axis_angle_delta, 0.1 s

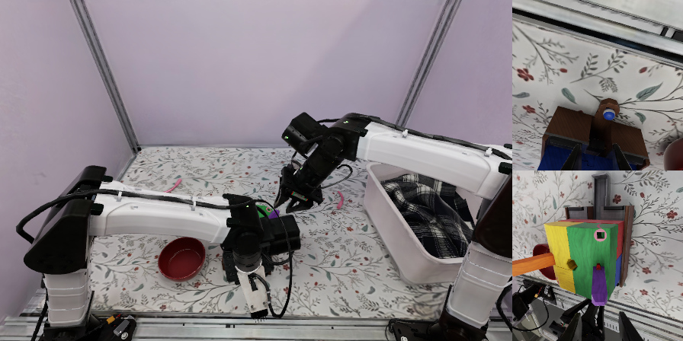R 231 -48 196, 2 46 -89, -8 -88 -46, 33. L 119 34 77, 18 0 -98, -26 96 -5, 28. Camera -172 9 649, 77 2 -64, 2 -100 -1

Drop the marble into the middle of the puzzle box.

right rotation: -0.81 0.43 -0.39 0.1; gripper: 3.4
left position: 0.0 1.0 -0.9; rotation: 0.95 0.31 -0.01 2.2; gripper: 2.6
